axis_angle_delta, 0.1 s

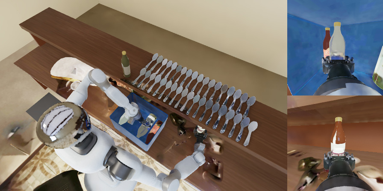R 624 -559 106, 97 18 -17, 19 -98 0, 69. L 391 -143 80, 13 -43 -90, 7 90 -42, 77. Camera -18 -346 1373, 44 26 -86, 51 -86 0

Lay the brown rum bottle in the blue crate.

right rotation: -0.36 -0.18 -0.92 0.1; gripper: 2.9
left position: 0.0 -0.8 -2.4; rotation: -0.51 -0.85 -0.15 0.2; gripper: 3.6
